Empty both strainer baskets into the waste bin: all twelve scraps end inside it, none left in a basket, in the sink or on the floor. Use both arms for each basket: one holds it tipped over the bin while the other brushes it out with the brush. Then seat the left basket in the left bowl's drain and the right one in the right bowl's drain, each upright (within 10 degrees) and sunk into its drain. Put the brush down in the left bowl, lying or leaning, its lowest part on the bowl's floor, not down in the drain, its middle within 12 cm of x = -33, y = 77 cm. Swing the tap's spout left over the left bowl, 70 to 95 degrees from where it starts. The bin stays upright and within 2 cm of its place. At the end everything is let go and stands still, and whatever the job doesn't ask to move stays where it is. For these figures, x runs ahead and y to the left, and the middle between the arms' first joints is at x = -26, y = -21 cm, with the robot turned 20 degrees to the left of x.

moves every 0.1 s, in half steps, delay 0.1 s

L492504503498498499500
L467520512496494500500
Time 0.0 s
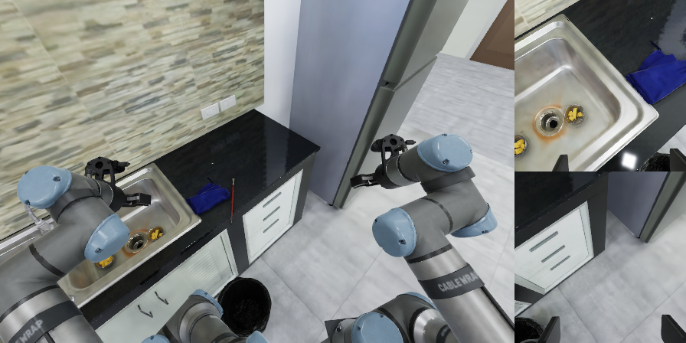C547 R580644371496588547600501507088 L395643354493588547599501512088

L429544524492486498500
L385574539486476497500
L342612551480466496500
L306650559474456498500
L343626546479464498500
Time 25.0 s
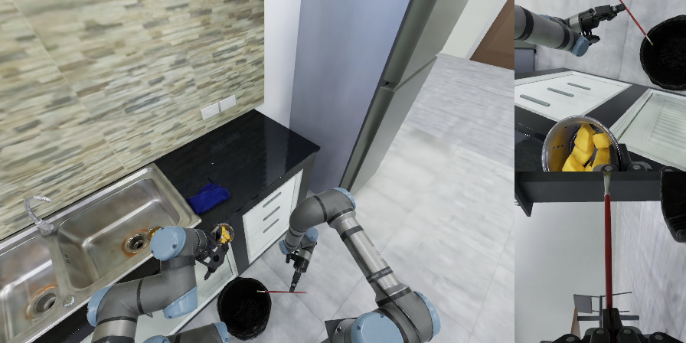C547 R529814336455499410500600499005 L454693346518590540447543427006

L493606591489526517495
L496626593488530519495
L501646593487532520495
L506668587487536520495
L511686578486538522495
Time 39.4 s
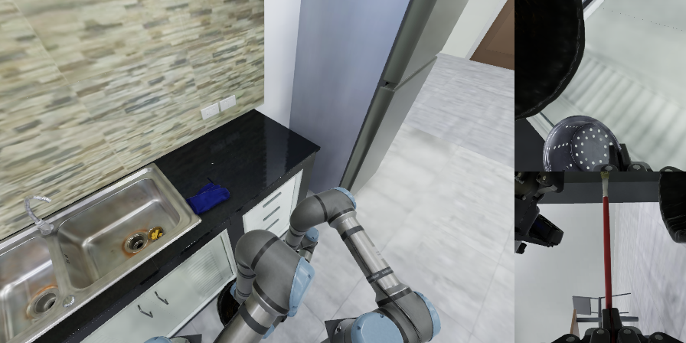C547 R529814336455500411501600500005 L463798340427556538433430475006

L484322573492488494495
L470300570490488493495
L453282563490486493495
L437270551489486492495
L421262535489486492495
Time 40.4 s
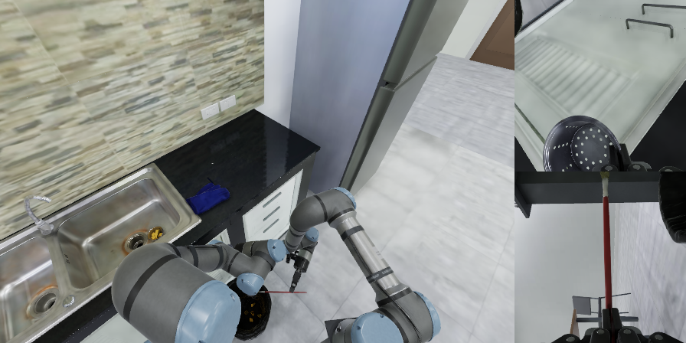C547 R529814336455500411501600500005 L447735354428565522431433473006

L385322417492488489495
L392344405494490490495
L401368401496490491495
L413390400495492493495
L426412405497494494495
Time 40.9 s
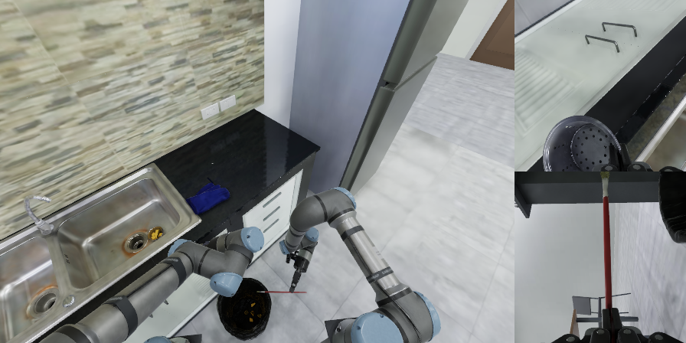C547 R529814336455500411501600500005 L430708342430569516429435471006

L439432414496494495495
L452450427497496496495
L465466446
L478480464
L489490478
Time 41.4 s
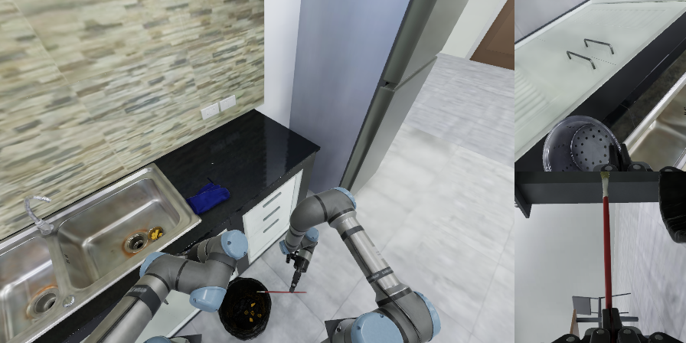C547 R529814336455500411501600500005 L422698330431571513429437470006

L495496488
L497500494
hold
hold
hold
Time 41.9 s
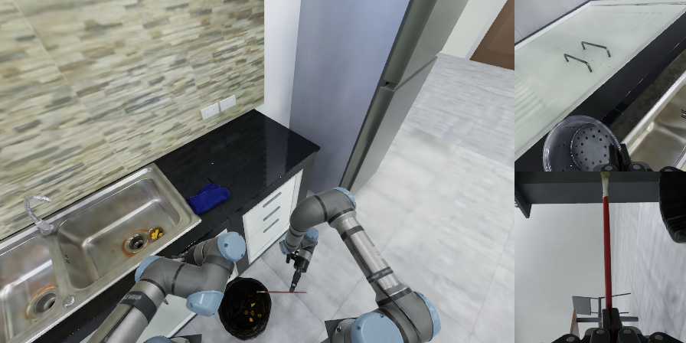C547 R529814336455500411501600500005 L420697328431572513429437470006

L497500501498498499495
L490500506499496497495
L476498515496490495495
L458496523495486493495
L439496534494480490495
L419494539493476487495
L396492543494470486495
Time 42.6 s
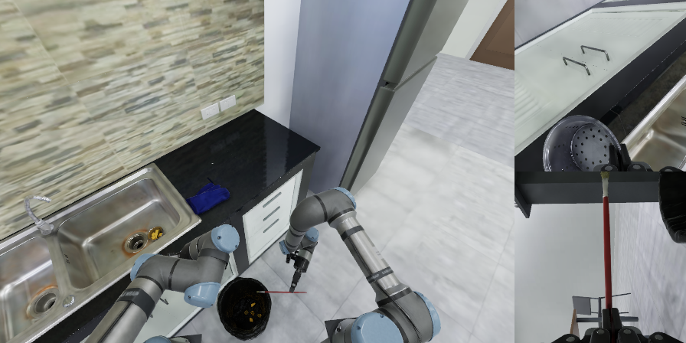C547 R529814336455500411501600500005 L416697330433574507429438467006

L373490544496466482495
L349488543497464480495
L327488538497462480495
L305484527500462479495
L286482512501460480495
